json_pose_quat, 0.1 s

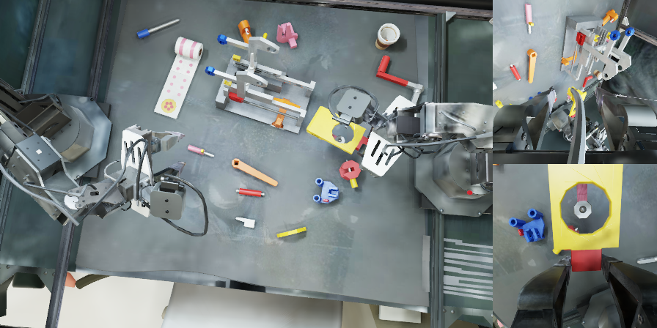R 7 -212 155, 5 14 -99, 90 -44 -1, 30. L -56 154 241, 55 -54 -64, 76 1 64, 49. Camera -196 22 919, 19 1 -98, 9 -100 1
{"right": {"position": [0.007, -0.212, 0.155], "rotation": [0.047, -0.845, -0.529, -0.062], "gripper": 0.030}, "left": {"position": [-0.056, 0.154, 0.241], "rotation": [0.420, 0.703, 0.572, 0.047], "gripper": 0.049}}

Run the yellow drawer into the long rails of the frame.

{"right": {"position": [0.034, -0.236, 0.126], "rotation": [0.053, -0.827, -0.555, -0.075], "gripper": 0.000}, "left": {"position": [-0.050, 0.173, 0.240], "rotation": [0.366, 0.709, 0.602, 0.029]}}
